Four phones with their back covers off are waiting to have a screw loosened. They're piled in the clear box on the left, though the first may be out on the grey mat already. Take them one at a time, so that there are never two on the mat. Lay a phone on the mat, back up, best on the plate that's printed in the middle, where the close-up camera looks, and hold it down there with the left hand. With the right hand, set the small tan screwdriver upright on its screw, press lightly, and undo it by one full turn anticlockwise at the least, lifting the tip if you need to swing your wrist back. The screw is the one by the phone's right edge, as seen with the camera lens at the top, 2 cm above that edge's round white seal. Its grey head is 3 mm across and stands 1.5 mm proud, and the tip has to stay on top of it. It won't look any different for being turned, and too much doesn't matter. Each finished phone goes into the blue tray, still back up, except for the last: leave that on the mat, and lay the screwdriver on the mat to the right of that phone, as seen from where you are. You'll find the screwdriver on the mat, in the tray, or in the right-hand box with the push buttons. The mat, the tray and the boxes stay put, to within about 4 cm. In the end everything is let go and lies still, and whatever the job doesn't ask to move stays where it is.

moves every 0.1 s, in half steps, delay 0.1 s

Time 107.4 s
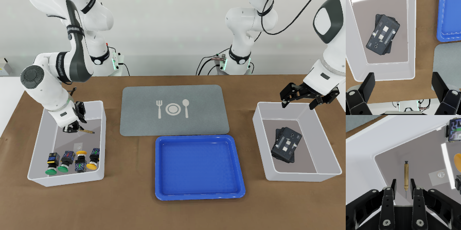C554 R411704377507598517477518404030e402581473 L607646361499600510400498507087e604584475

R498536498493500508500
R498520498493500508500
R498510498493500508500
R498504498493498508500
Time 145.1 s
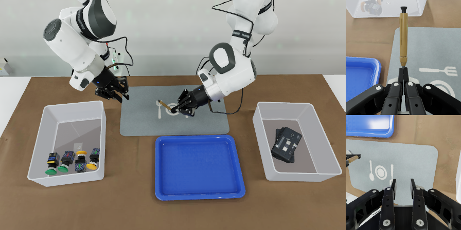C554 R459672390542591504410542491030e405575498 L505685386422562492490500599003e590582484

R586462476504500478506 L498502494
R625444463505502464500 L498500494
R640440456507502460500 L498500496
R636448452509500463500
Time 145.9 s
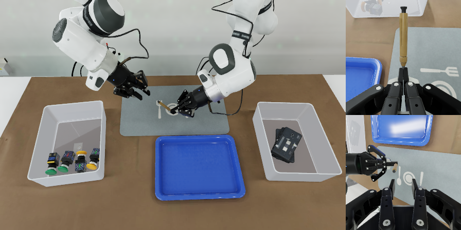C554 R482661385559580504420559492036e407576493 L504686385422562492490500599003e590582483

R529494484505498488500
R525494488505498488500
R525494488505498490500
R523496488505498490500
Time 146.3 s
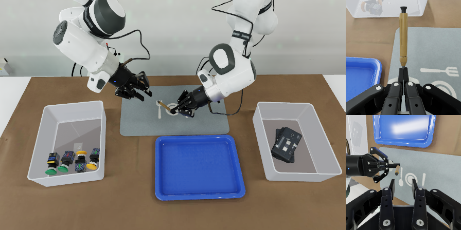C554 R483660384560580505421561492036e408576491 L504686385422562492490500599003e590582483

R519498487503496492500
R513502489502496494500
R507504492
R500502496
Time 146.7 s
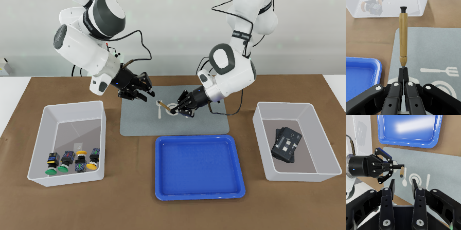C554 R486660383563577507423563492036e408576488 L504686385422562492490500599003e590582483

hold
R496496502
R496496504
R498496506
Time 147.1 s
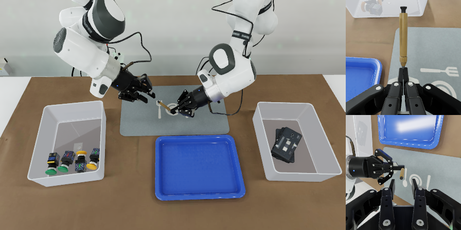C554 R485660382563577507423564492036e408577487 L504686385422562492490500599003e590582483

R498498506
R498498506
R498498506
R496498504
R496498504
R496498504
R498498506
R498500506
R498502506
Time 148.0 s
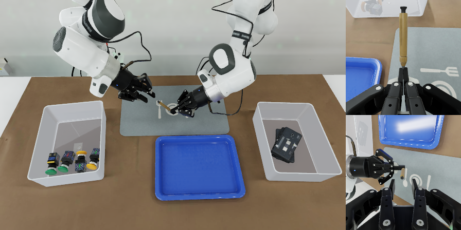C554 R486659382563577507423564492036e408577487 L504686385422562492490500599003e590582483

R498504504
R498504504
hold
hold
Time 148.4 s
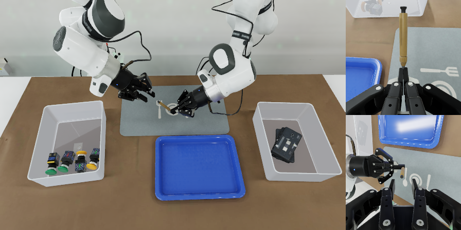C554 R485660383563577507423564492036e408577488 L504686385422562492490500599003e590582483

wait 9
R514516499
R526532502
R544552503
R558568506
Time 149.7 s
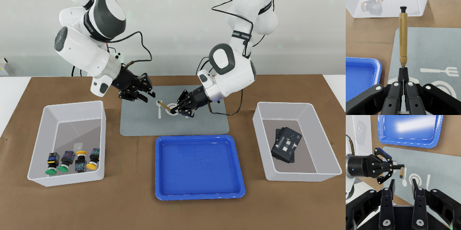C554 R486662384563578507423563492036e409577487 L504686385422562492490500599003e590582483

R568578503
R572582499
R570580497
R569576495
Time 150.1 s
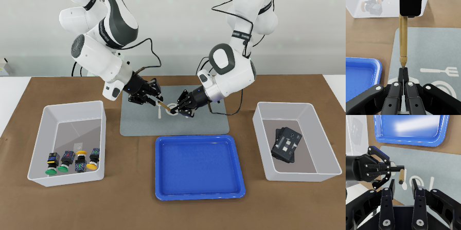C554 R495672386562578506422562493036e411578484 L504686385422562492490500599003e590582483

R555560492
R543544491
R533530490
R529522488
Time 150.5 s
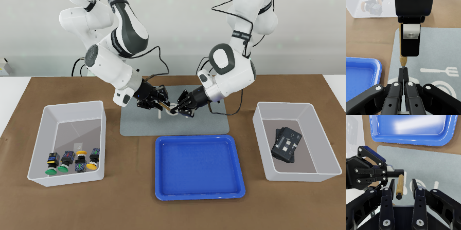C554 R499679387562578507422562493036e413579481 L504686385422562492490500599003e590582483

R525514488
R523512488
R521510490
R521510488
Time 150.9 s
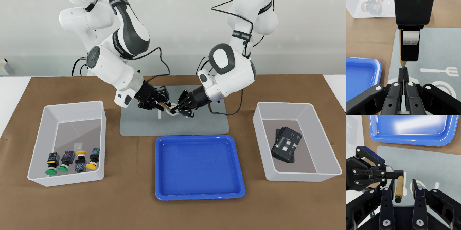C554 R500680387562578507422562493036e413579480 L504686385422562492490500599003e590582483

R521510488
R519510489
R515508489
R509502491
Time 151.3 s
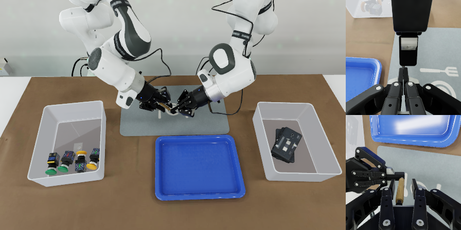C554 R502681386563578507423563492036e414580478 L504686386422562492490500599003e590582483

R505498492
hold
L496498500
R498498504 L496498500
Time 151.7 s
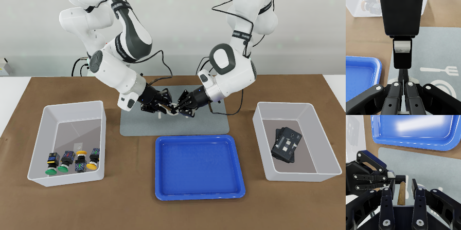C554 R503681385563577507423564492036e414581477 L505686386422562492490500599003e590582483

R496500506
R496500506
R496500506
R496500506
R498500506
R498500506
R498500506
R498500506
R498500506
R498500506
R498500506
R498500506
R498500506
R498500504
R498500504
R500500504
R500500504 L500498496
L500498496
L500498496
L500498496
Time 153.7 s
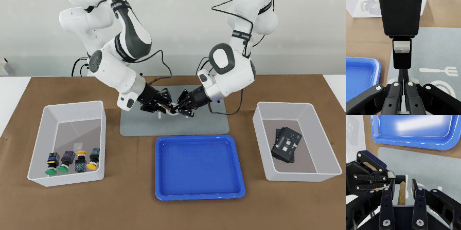C554 R503681385563577507423563492036e414580477 L504686386422562492490500599003e590582483

L500498496
L502498496
hold
hold
hold
hold
hold
hold
R500500502
hold
hold
hold
hold
hold
R500502500
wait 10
R502502498
R504504498
R506506498
R508508499
R508508499
R508508499
R508508499
R508508499
R508508499
R508508499
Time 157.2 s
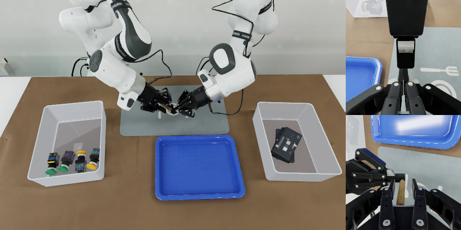C554 R503681386563577507423564492036e414580477 L505686385422562492490500599003e590582483

R506508498
R506508498
R506508498
R506508498
R506508498
R506508498
R506508498
R506508498
R506508498
R506508496
R506506496
R506506496
R506506496
R506506496
R506506496
R506506496
R506506496
R506506496
R506506496500500500464
R506506496500500500464
R506506496500500500466
R506508496500500500483
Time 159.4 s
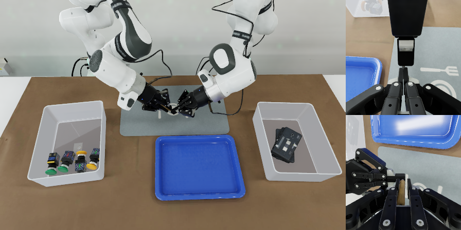C554 R503681386563577507423564492011e414580477 L505686385422562492490500599003e590582483

R504508496500500500488
R504508496500500500489
R504508496500500500489
R504508496
R504508496
R504508496
R504508496
R504508496
R504508496
R504508496
R504508496
R504508496
R504508496
R504508496
R504508496
R504508496
R504508496
R504508496
R504508496
R504508496
R502504498
R500500500
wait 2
R500502500500500500525
R502502502500500500525
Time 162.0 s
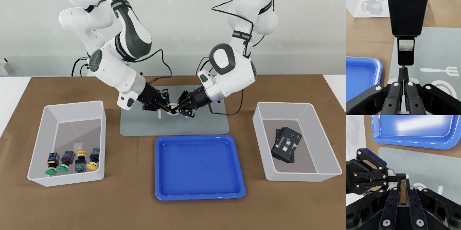C554 R503681385563577507423564492011e414580478 L505686385422562492490500599003e590582483

R502504502500500500525
R502504502500500500514
R502504502
R502504502
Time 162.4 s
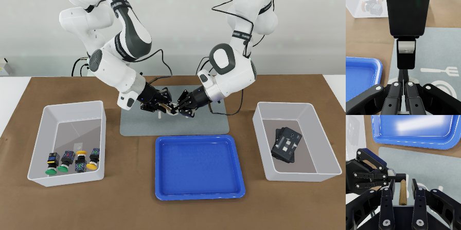C554 R503681385563577507423564492036e414580478 L504686385422562492490500599003e590582483

R502504502
R502504502
R502504502
R502504502
R502504502
R502504502
R502504502
R498502498
R496500496
R496500496
R496500496
R496500496
R496500496
R496500496
R496500496
R496500496
R496500496
R496500496
R496500496
R496500496
R496500496
R496500496
R496500496
R496500496
R496500496
R496500496
R496500496
R496500496
R496500496
R496500496
R496500496
R496500496
R496500496
R496500496
R496500496
R496500496
R496500496
R496500496
R496500496
R496500496
R496500496
R496500496
R496500496
R496500496
R498502496
R500502496
R502504496
R504506496
R504506496
R504506496
R504506494
R504506494
R504506494
R504506494
R504506494
R504506494
R504506494
R504506494
R504506494
R504506494
R504506494
R504506494
R506508494
R506508494
R506508494
R506508494500500500464
R506508494500500500464
R506508494500500500466
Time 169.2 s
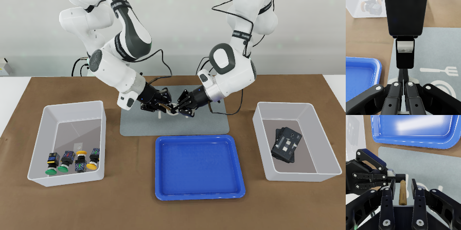C554 R503681386563577507423564492017e414580478 L505686386422562492490500599003e590582483

R506508494500500500483
R504508494500500500489
R504508494500500500489
R504508494500500500489
R504508494
R504508494
R504508494
R504508494
R504508494
R504508494
R504508494
R504508494
R504508494
R504508494
R504508494
R504508494
R504508494
R504508494
R504508494
R504508494
R504508494
R502504498
R500500500
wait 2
L500500500500500500537
